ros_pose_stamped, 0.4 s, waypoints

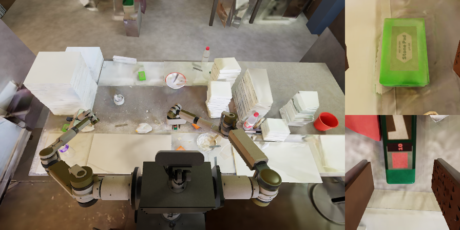R 556 -30 20, 1 0 -100, 8 -100 0, 47. L 538 776 82, 6 70 -71, 100 -10 -1, 84. Camera -149 40 1368, 52 -3 -85, -1 -100 3
right_pose: {position: {x: 0.5561, y: -0.0302, z: 0.0196}, orientation: {x: -0.999, y: -0.039, z: -0.005, w: 0.002}}
right_gripper: {position: 0.0473}
left_pose: {position: {x: 0.5382, y: 0.7764, z: 0.0822}, orientation: {x: -0.686, y: -0.620, z: -0.280, w: 0.258}}
left_gripper: {position: 0.0840}

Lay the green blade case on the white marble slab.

right_pose: {position: {x: 0.5553, y: -0.0301, z: 0.0059}, orientation: {x: -0.999, y: -0.040, z: -0.006, w: 0.001}}
right_gripper: {position: 0.0460}
left_pose: {position: {x: 0.5389, y: 0.7737, z: 0.0817}, orientation: {x: -0.689, y: -0.618, z: -0.280, w: 0.256}}
